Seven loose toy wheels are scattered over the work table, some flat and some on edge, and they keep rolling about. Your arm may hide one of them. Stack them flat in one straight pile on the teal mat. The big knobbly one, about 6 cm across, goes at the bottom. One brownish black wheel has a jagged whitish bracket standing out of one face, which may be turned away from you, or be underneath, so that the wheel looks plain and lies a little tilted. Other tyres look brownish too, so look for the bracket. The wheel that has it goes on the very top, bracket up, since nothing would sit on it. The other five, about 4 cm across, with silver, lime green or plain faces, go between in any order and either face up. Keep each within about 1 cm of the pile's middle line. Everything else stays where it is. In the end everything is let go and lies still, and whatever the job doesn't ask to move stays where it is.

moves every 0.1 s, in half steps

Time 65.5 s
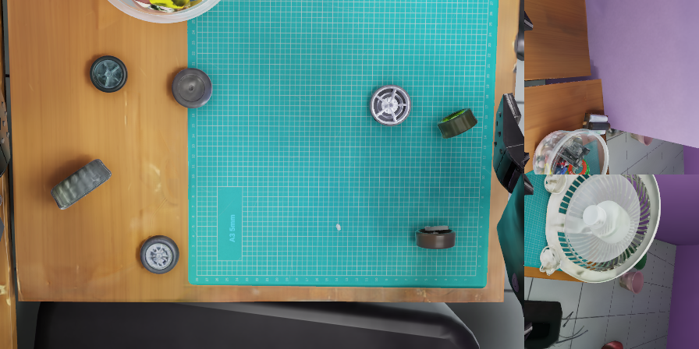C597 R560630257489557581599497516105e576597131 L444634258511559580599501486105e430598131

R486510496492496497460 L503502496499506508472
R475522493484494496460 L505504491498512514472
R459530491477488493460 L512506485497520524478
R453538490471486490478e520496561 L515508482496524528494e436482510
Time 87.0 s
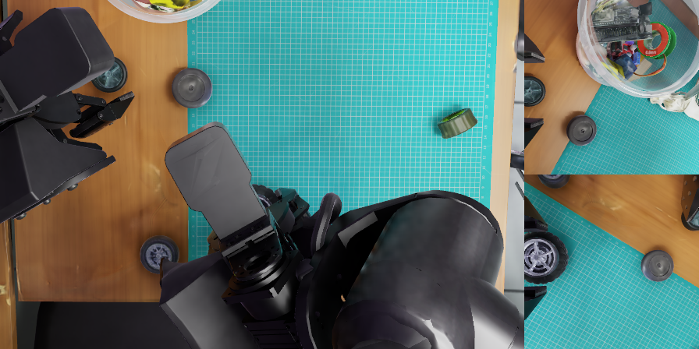C597 R503669222492599515587500550052e571588176 L470669256543587525549500413055e413582175

R526470514496502497500 L500528498
R551482525490502497500 L498524498
R566490537491502495500 L498520498
R567492539493502493500 L499516496
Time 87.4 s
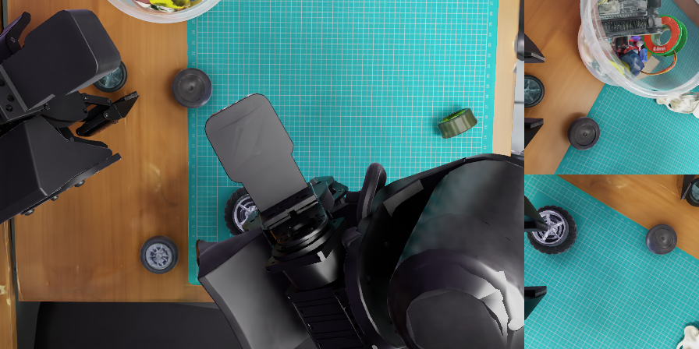C597 R513665226494599509587501550052e574585180 L470673256543587525549500413055e415583175

R566494537493502493500e525464542 L498512498
R564496537491502495500e524460544 L498512498
R569498539491500491500 L501510496
R570498538491500491500 L498506498
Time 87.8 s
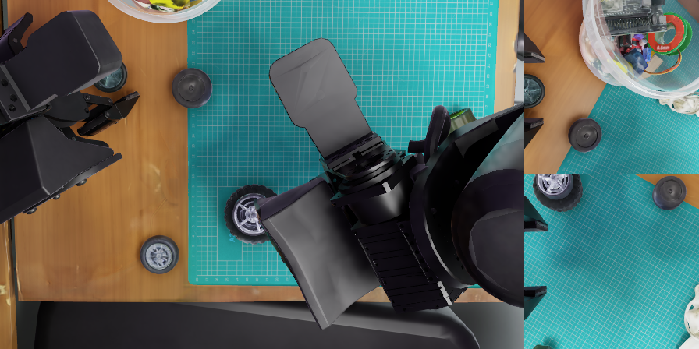C597 R525665232498600501587501550052e578578187 L470674256543587525549500413055e416584175

R566498537493502493500 L498506498
R568498537493502493500 L500506498500500500468
R568498535491500493500e503452541 L501504496500500500468
R562498532491500493500e500452542 L501504496500500500477
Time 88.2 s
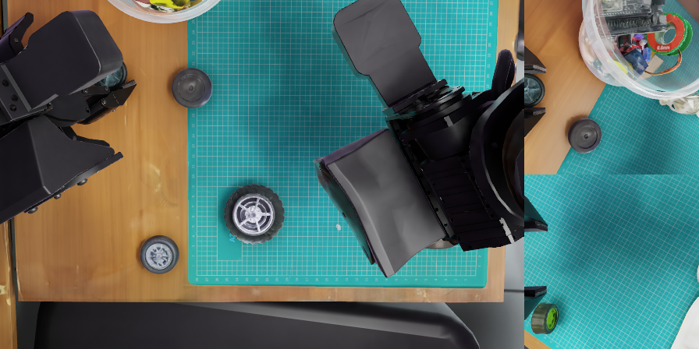C597 R536665237501600495587502549052e578572193 L470675256543587525549500413034e416584175

R547496528497500494500 L499504496500500500490
R537496523499500494500 L498502498500500500490
R530498516497500496500 L498502498500500500490
R530498516497500496500 L498502498
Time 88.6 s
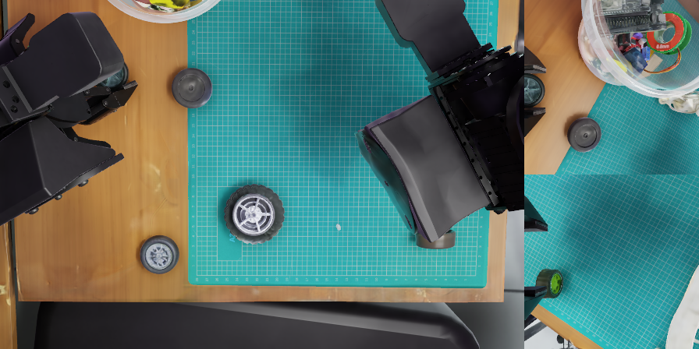C597 R545665242505600491587500549052e578566198 L470675256544586525549501413034e416584175

R520498513496500497500 L498502498
R517498510e491476519
R513500510498500498500e492476517
R519498513
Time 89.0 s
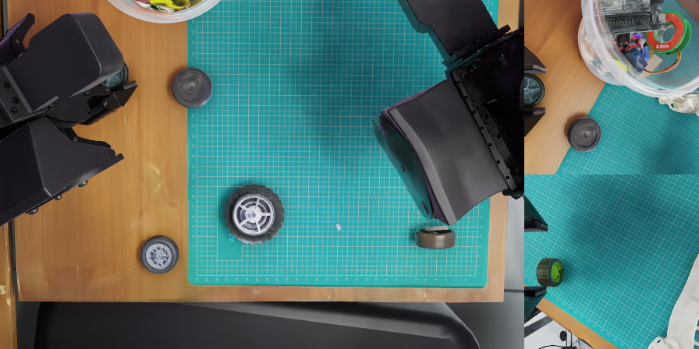C597 R549664243505599489588501548052e577562200 L470675256544586525549501413034e416584175

R519498511499500496500
R511500508
R509500507
R503500504
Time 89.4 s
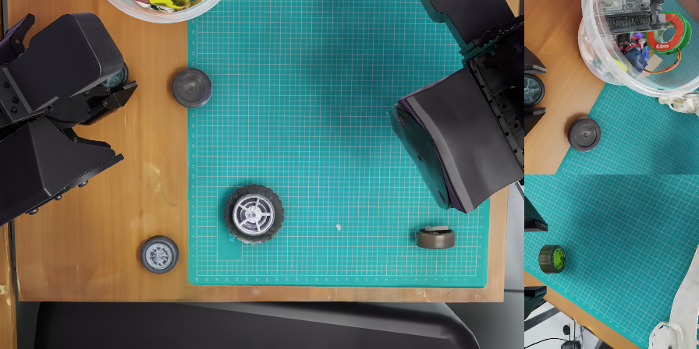C597 R551664245507599488588500548052e576561201 L470675256544586525549501413034e416584175

Re493492507
R496500501e493494505
hold
hold
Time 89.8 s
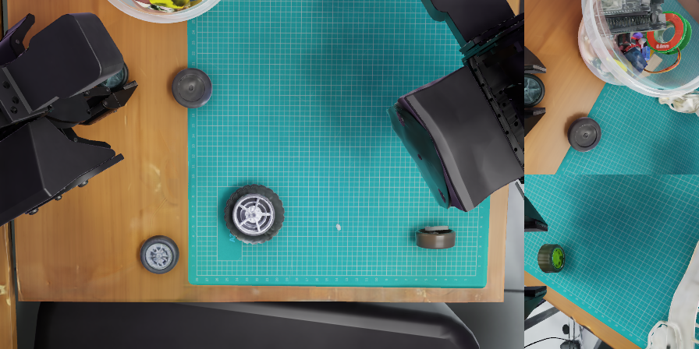C597 R551664245507599488588500548052e576560202 L470675256544586525549501413034e416584175

hold
hold
hold
L498484500
L498466500
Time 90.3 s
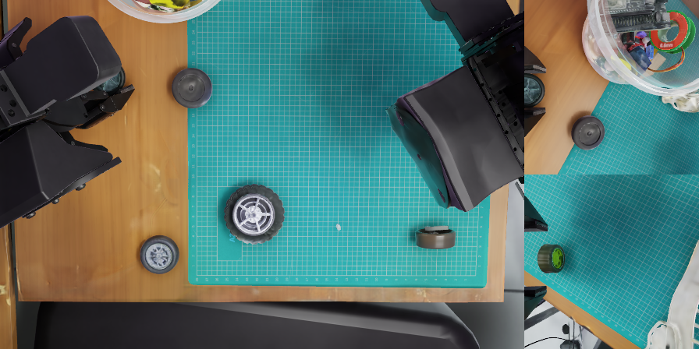C597 R551664245507599489588500548052e576560202 L469674255543587524549500413034e415584174

L526446483
L557434467
L571450453
L566466456
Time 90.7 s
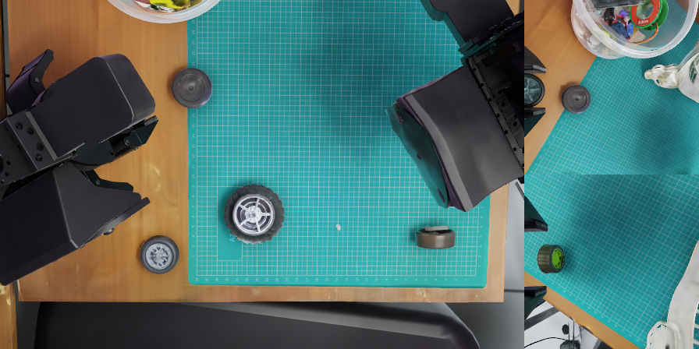C597 R551664245507599489588500548052e576560202 L477666247542587525550500413034e412585170

L553476463
L557478463
L562480460
L560482460
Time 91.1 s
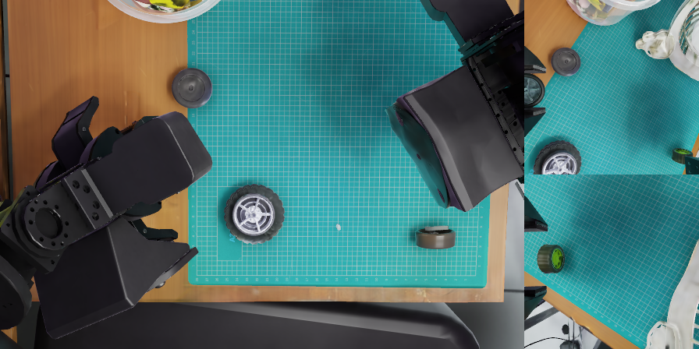C597 R551664245507599489588500548052e576560202 L487664238542587525549500413034e414588166

L560484460
L558488461
L555488463
L535490480
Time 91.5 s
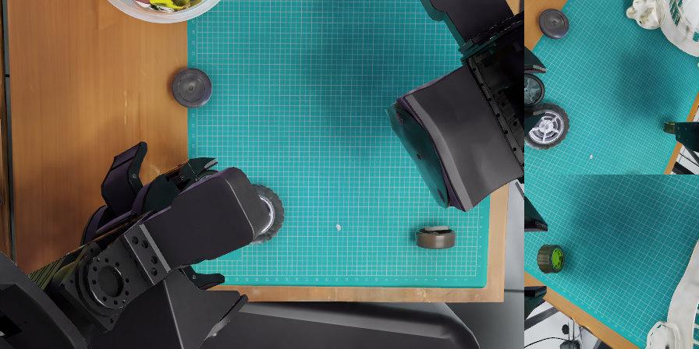C597 R551664245507599489588500548052e576560202 L496663229543587524549500413034e418591163

L530492486
L530492488
L532492484
L526492489
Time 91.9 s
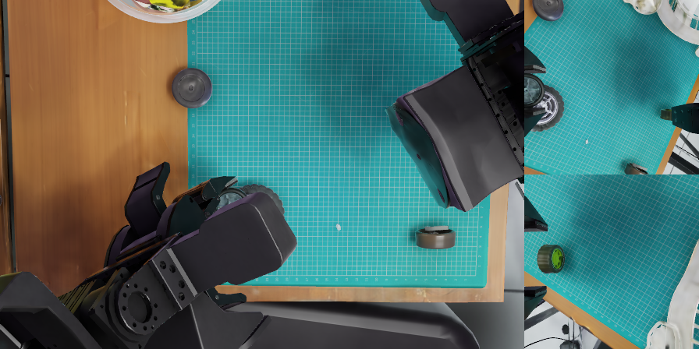C597 R551664245507599489588500548052e576560202 L500664225543587524549500413034e420592161

L521492493
L521492495
L521492497
L519492496
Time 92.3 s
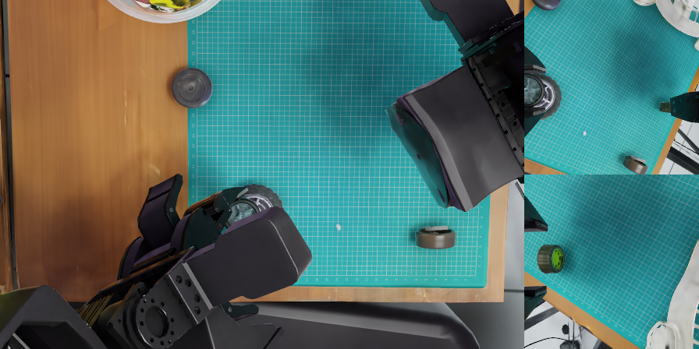C597 R551664245507599489588500548052e576560202 L502664223543587524549500413034e422593160

L519492496
L516492498
L512492504
L509490507
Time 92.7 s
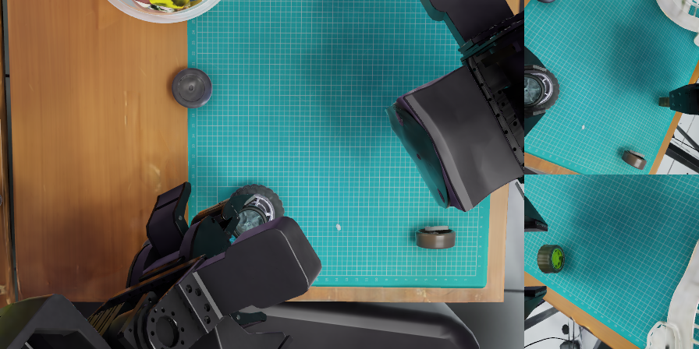C597 R551664245507599489588500548052e576560202 L504664222543587524549500413034e422594159

L507490507
L507492507
L507492509
L505492507
L503494506
L501496504
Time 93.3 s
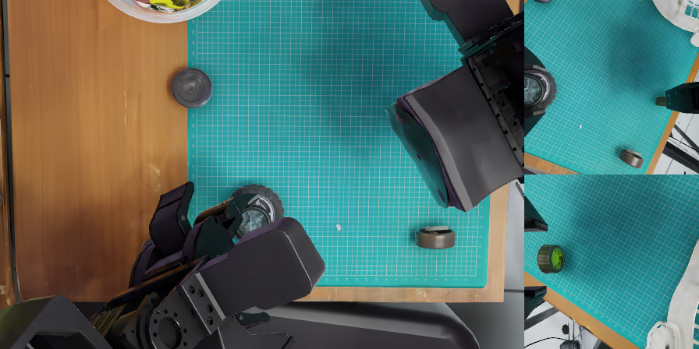C597 R551664245507599489588500548052e576560202 L504663222543587525549500413034e423594159

L501498504
hold
hold
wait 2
L500506502
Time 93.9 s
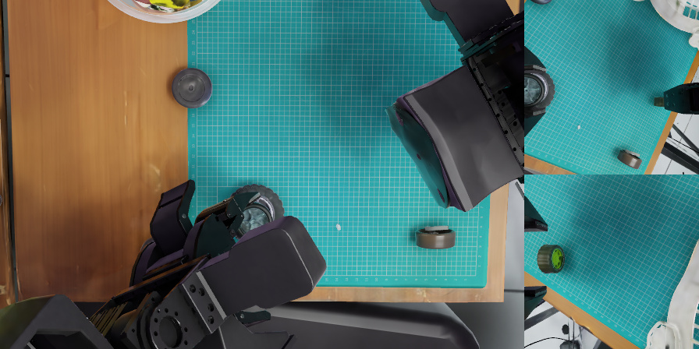C597 R551664245507599489588500548052e576560202 L505663222544586525549501413034e423594159

L500512502
L502516500
L502514498
L503508496498500500517
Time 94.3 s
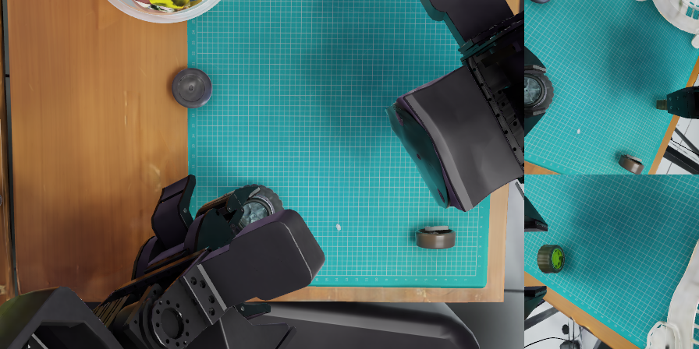C597 R551664245507599489588500548052e576560202 L505665223543586525550501413035e423594159

L501504496500500500517
L503500496500500500513
hold
L501502496
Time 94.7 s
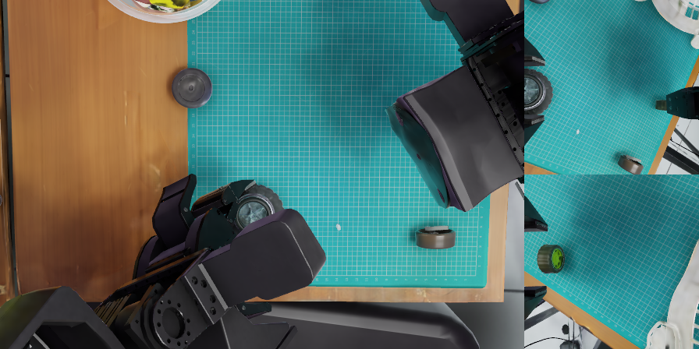C597 R551664245507599489588500548052e576560202 L505665223543586526550501413048e423594159

L501502496
L501502496
L501502496
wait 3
L496482497500500500509
L493462495500500500509
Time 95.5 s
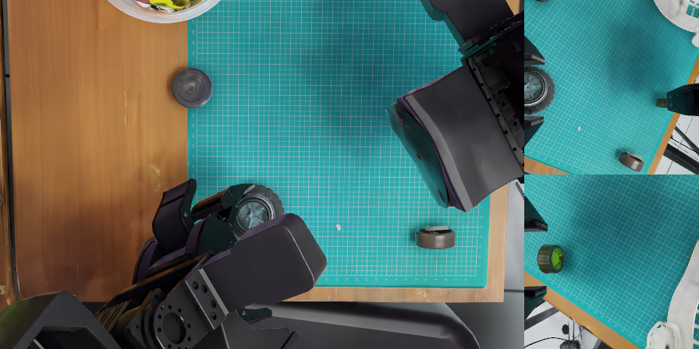C597 R551664245507599489588500548052e576560202 L505663222543587525550500413053e424594159

L480460526504488499506
L469470554506474499500
L474484545504476499500
L478496545504478499500
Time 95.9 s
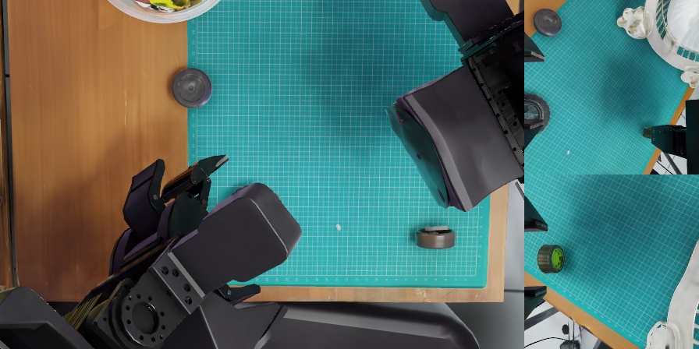C597 R551664245507599489588500548052e576560202 L500658230540585534561503421057e425595157

L472506557504474499500
L473508553504476501500
L473512551506476501500
L475516551506476499500
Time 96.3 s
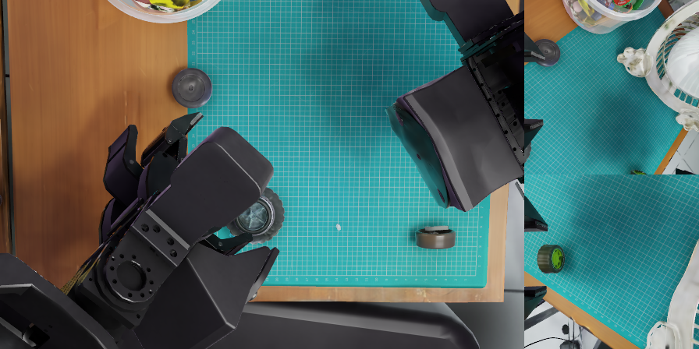C597 R551664245507599489588500548052e576560202 L496660239534584542572505431057e429597156

L473516549504478499500e513500508
L482510530502486500500e502498512
L486508526502490500500
L488508529504488501500
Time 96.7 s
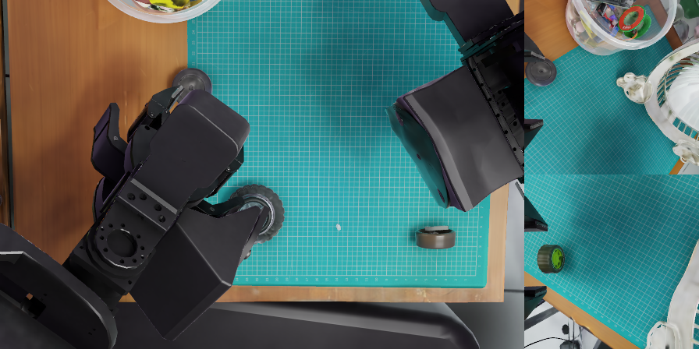C597 R551664245507599489588500548052e576560202 L492663246529583548580507440057e432597157

L488510529504488501500
L491508523502490498500
L490508517502492500500
L492504517502494500500e494496511
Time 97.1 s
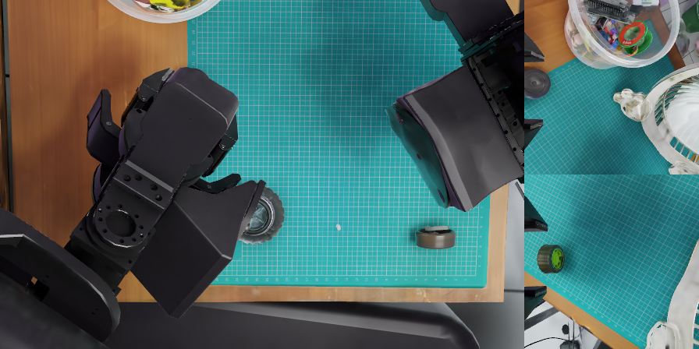C597 R551664245507599489588500548052e576560202 L491665250526582551584507446057e434597158

L494504515502494500500e492494515
L489504519502494500500
L492506515502494500500
L494502511
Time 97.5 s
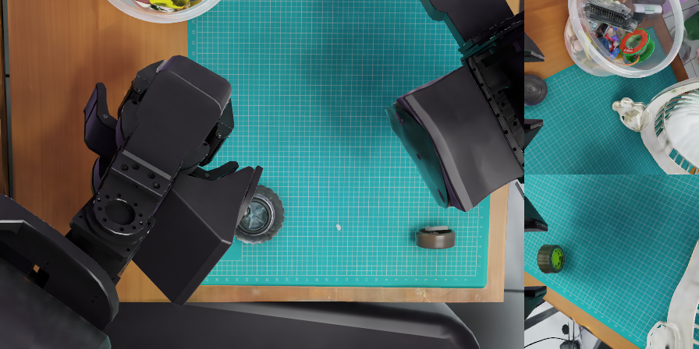C597 R551664245507599489588500548052e576560202 L489666252524582552586508449057e434597159

L499498508
L497498506
L499496506
L499496506
L499496506
L497498504
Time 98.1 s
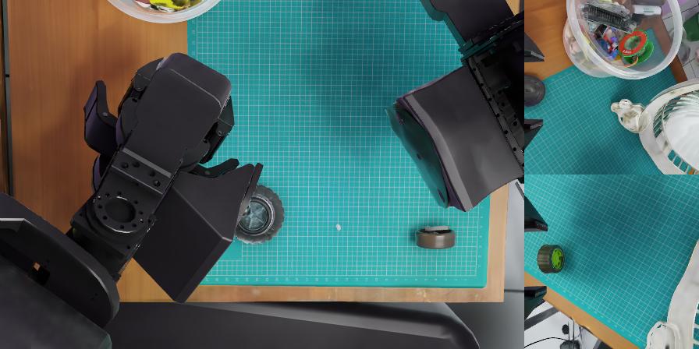C597 R551664245507599489588500548052e576560202 L489666253523582552586508449057e434597159

hold
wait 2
L500514502
L500524502
L501528496
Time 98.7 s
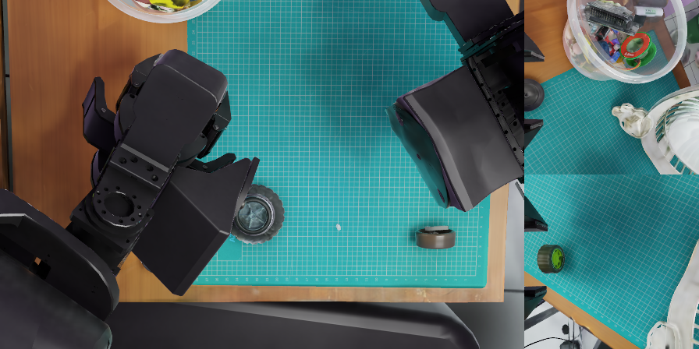C597 R551664245507599489588500548052e576560202 L489668254523582553586508450057e434596160

L504522497
L504518497e492494513
L504516497e490494515
L498516500498502502500
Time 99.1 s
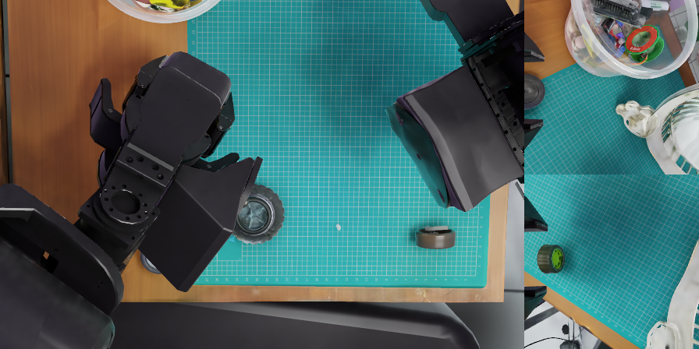C597 R551664245507599489588500548052e576560202 L489671253523581553586508450057e433596161

L498518498
L500514498
L504508497498500500469
L504502499498500500469
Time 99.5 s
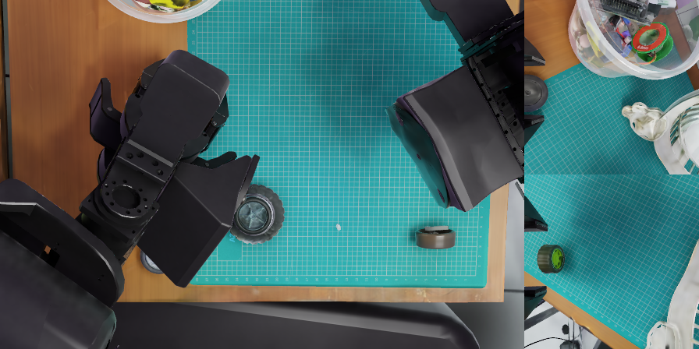C597 R551664245507599489588500548052e576560202 L489674253523582552586508450043e434596162

L504500499500500500477
L502502498500500500489
L503502496500502500489
L503502496500502500489
hold
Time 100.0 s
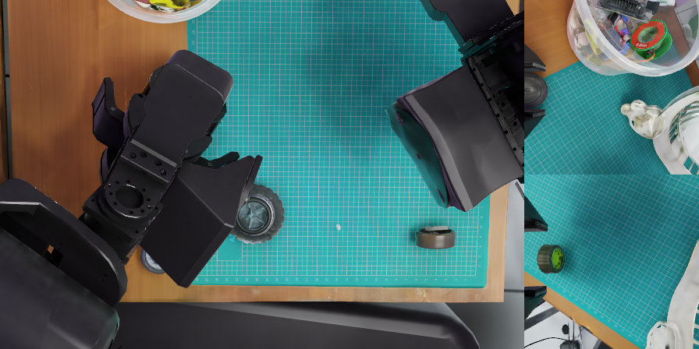C597 R551664245507599489588500548052e576560202 L489674253523582552586508449037e434596162

hold
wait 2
L498482500
L498464500
L511446479496498497490
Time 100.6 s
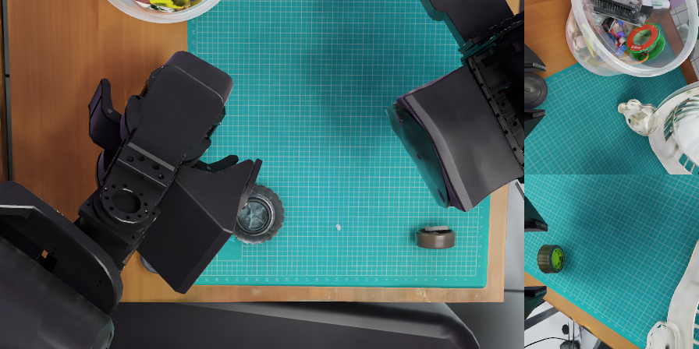C597 R551664245507599489588500548052e576560202 L489670252523583551586508449037e433596161

L524438459494498497490
L534450444494500497490
L536462440497500496490e500508472
L529478447496500497490e497504479
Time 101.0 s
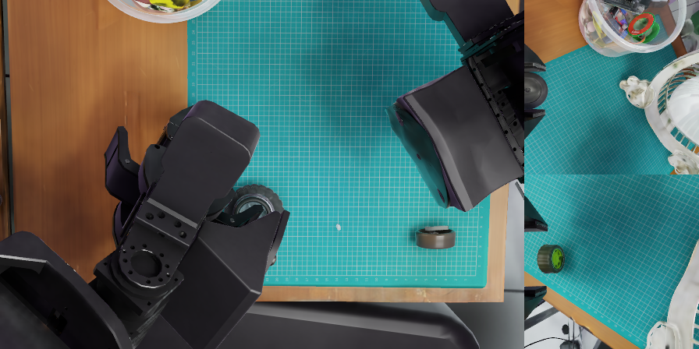C597 R551664245507599489588500548052e576560202 L495661242524584549586505450037e433597155

L525486449494502499490
L527490447
L529490447496500497490
L518494468
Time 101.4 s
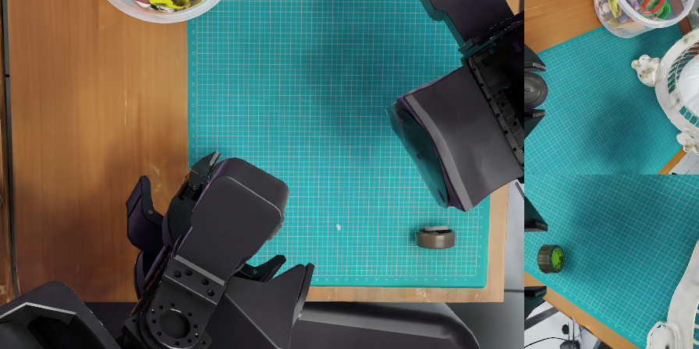C597 R551664245507599489588500548052e576560202 L499659232524585546586503449037e434599151

L515498476496500497490
L513500478e492498499
L516500474e488498500
L509500479
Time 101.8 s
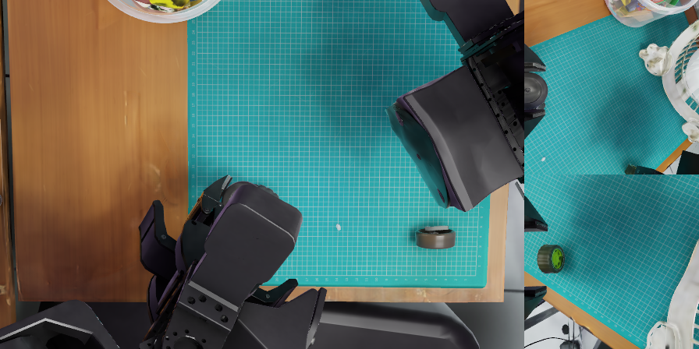C597 R551664245507599489588500548052e576560202 L502659227525586545586502449037e433599149

L510498485498500500490
L508500485
L510500487
L508500487e489498505
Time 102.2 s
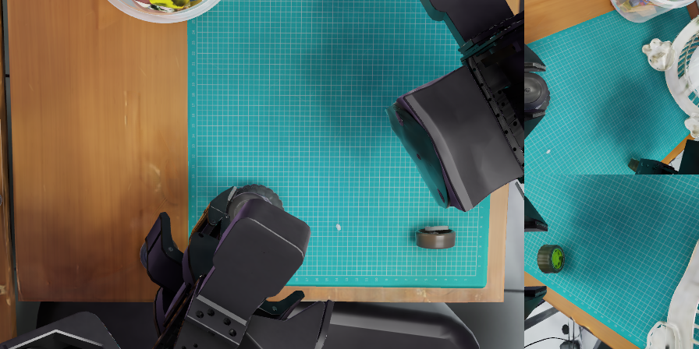C597 R551664245507599489588500548052e576560202 L503659224525586544586501449037e434599148

L510498485e487496506
L503500492
hold
hold
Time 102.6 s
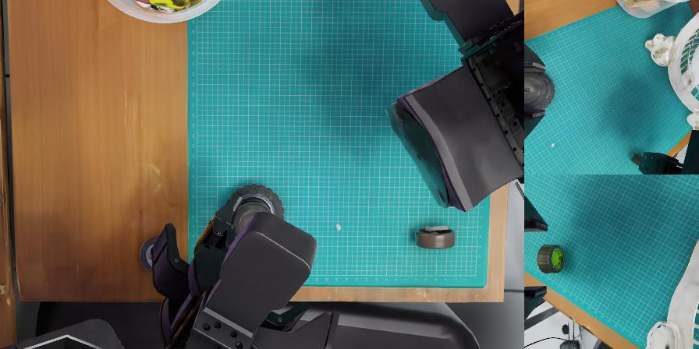C597 R551664245507599489588500548052e576560202 L504659223525586544586501449037e432599148

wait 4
L500504502
L500512502
L500516500
L500516500
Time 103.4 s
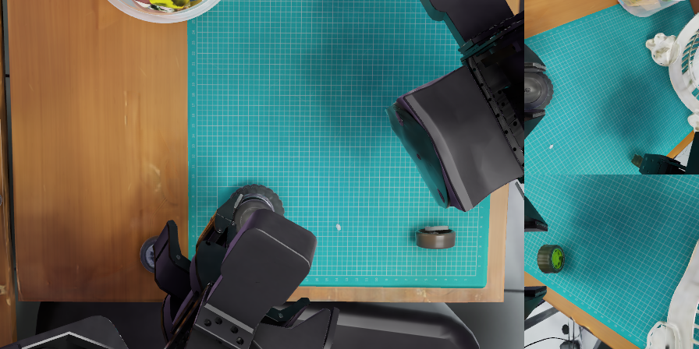C597 R551664245507599489588500548052e576560202 L504661223525586544586501449037e432598149

L500510500498500500516
L498504500498500500516e493498509
L498502500500500500513e493498507
hold
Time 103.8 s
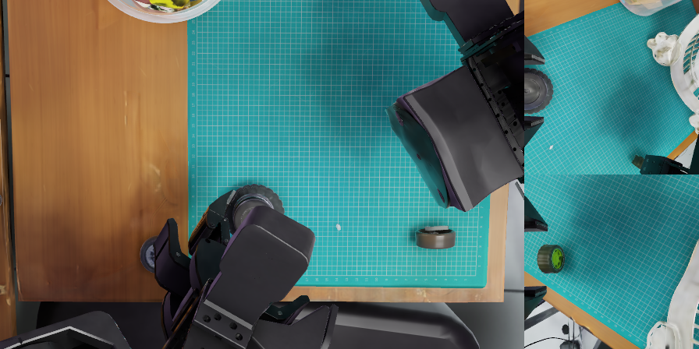C597 R551664245507599489588500548052e576560202 L504662223525586544586500449052e431598150

hold
hold
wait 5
R500520498 L499480496498500500505
R500538498498502500500 L497458492498500500505
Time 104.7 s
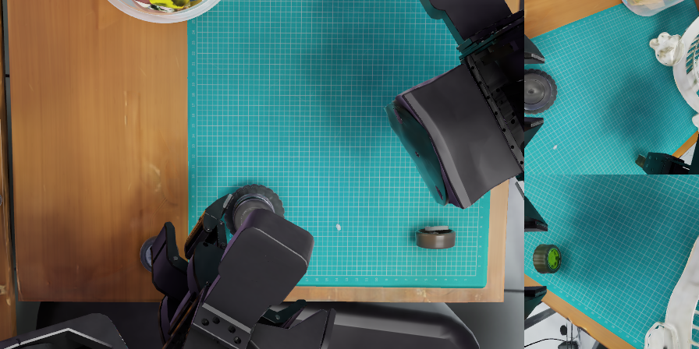C597 R551666245506599489588500548052e574561202 L503660222525587543586501449054e429598150

R503546494 L485464490502514498500
R504540497 L472484484502530498500
R504530497 L454504484502536502500
R504522499 L459506487502536500500
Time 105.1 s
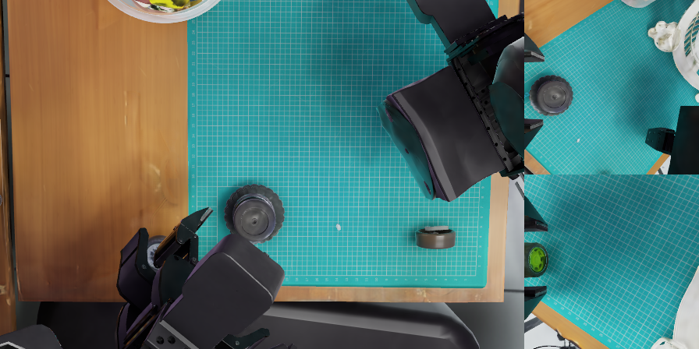C597 R551673245506599488588500547052e568563202 L499658219533587538576499436056e420594152

R502514498 L462512485502536500500
R502510498 L462514485502536502500
R502506498500500500470 L464516485502538502500
R502504500500500500470 L464518485502538500500
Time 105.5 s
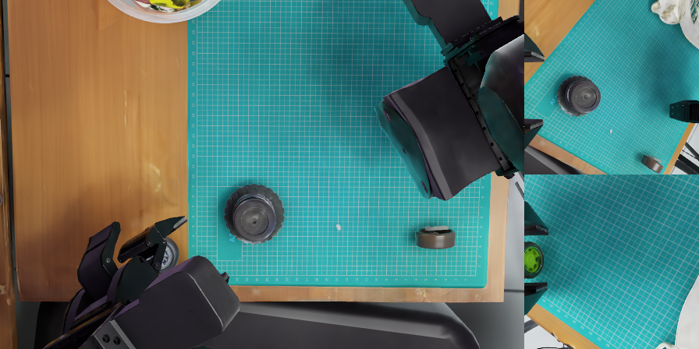C597 R551675245506599488588500547040e566564202 L490661215542586527554499416056e404585159

R502502500500500500478 L466520485502534500500
R504500501500500498488 L470522486502526502500
R502500500500500498488 L479518489502522502500
R502500498500500500488 L488510496500512500500
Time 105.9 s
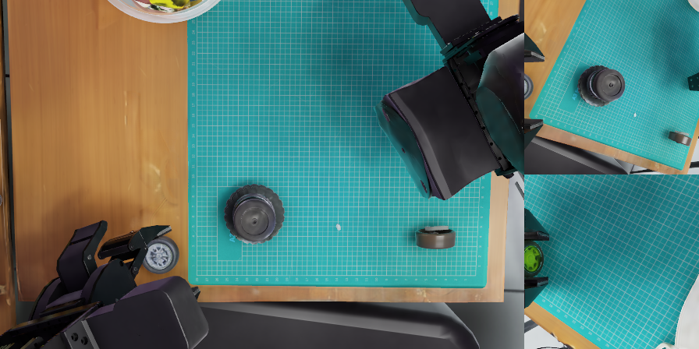C597 R551675245506599488588500547035e565564202 L485665212546587520539500408056e398579161

L490508501500510500500
L490508499502512500500
L488512498502512502500
L490512497500512500500
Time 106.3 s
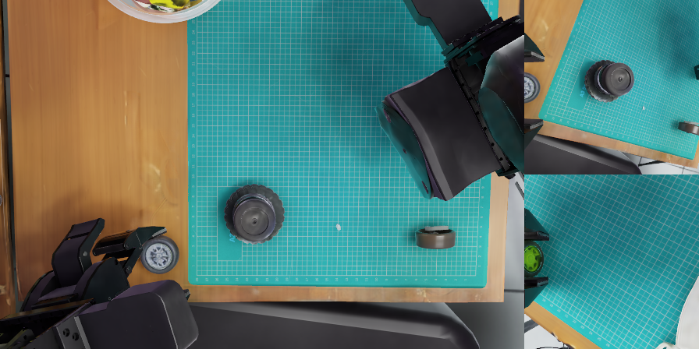C597 R551675245506599488588500548035e566564202 L483667211548587515531500405056e397577162

L490510499500512500500
L486510498502510502500
L494506501502506500500
hold
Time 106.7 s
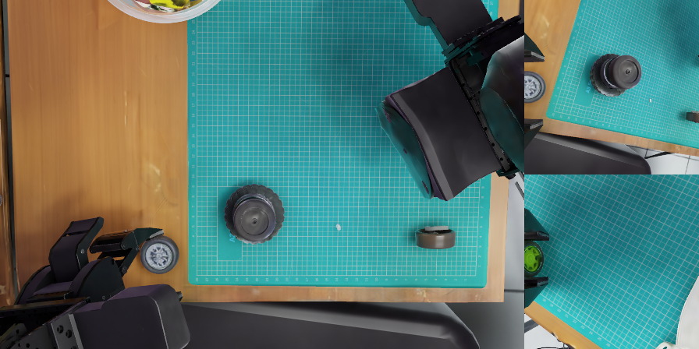C597 R551675245506599488588500547035e566564202 L482669210548587513525500403056e396576163

hold
hold
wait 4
R500482500
R500464500
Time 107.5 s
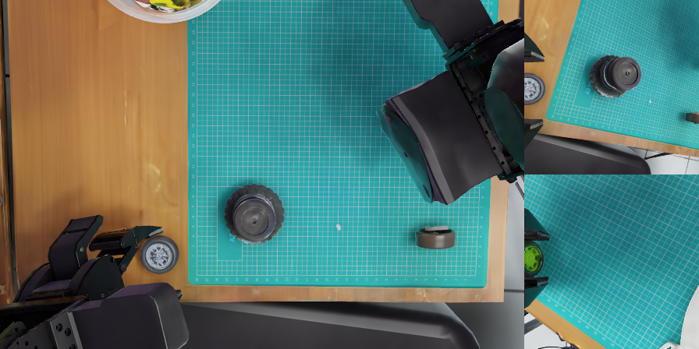C597 R551673244507599487588500547035e570564201 L482669211548586513525501403056e396576163

R491452505515498508490
R479448505530498516490
R469456490535500523490
R458464480535498525490
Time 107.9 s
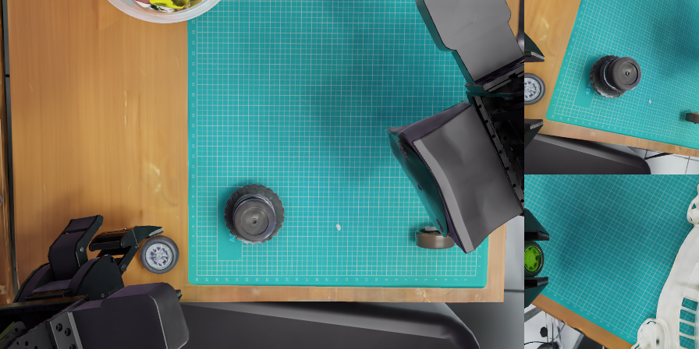C597 R549665245500600505588498547035e590564194 L482669211548586513525501403056e396576163

R449470475533498525490
R449474475533498523490
R449480473534498521490
R449484471534498521490
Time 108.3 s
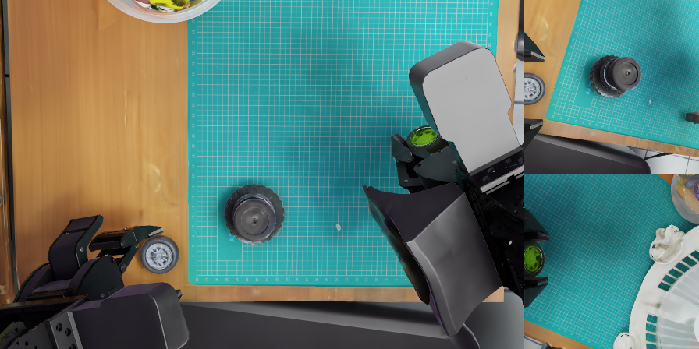C597 R539659241483593532588499548035e605567180 L482669211548586513525501403056e396576163

R448488469532498520490
R448490467532498520490
R448492467532498520490
R450496465532498520490
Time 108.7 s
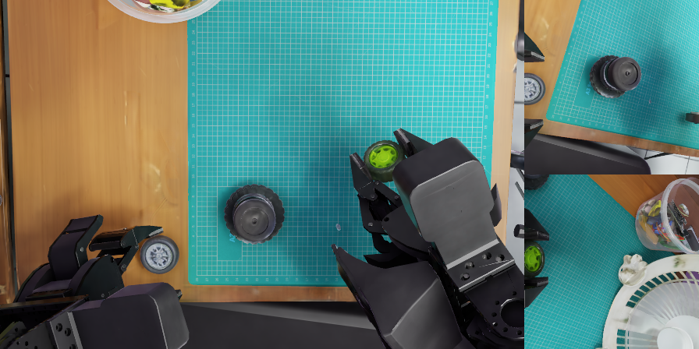C597 R529655238470579554587499548035e609571169 L482669211548586513525501403056e396576163

R450498465532500520490e497536443
R448502463530500520490e489540444
R444504462530498520490
R446502467532498520490
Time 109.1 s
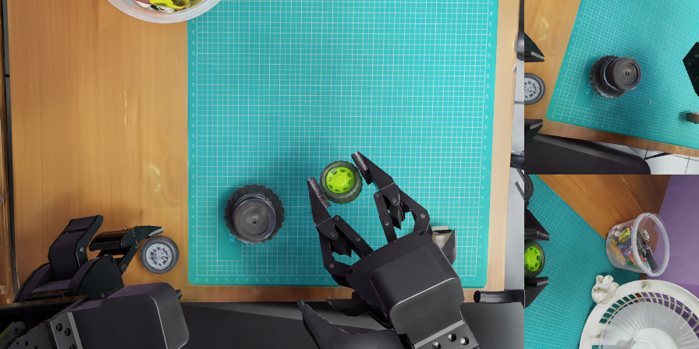C597 R520654234462561570587499549035e608577161 L482669211548586513525501403056e396576163

R450506465532500518490
R448510467530500518490
R467512475517498512490
R472510480515498510490
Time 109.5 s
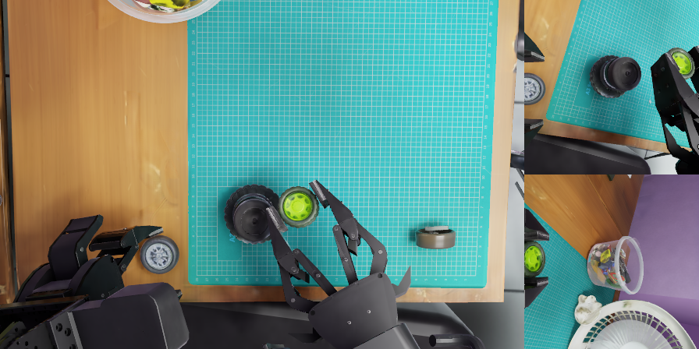C597 R511654229455539580587500549035e600585154 L482669211548586513525501403056e396576163

R473502488521500511490
R466506483519500513490
R480508487509500507490
R485506490507500505490
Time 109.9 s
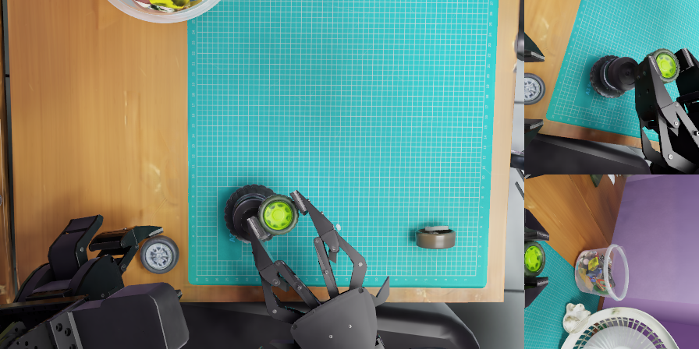C597 R507654227453527584587500549035e593590151 L482669211548586513525501403056e396576163

R483502494511500506490
R481504491511500506490
R483504492509500505490
R485502494509500505490
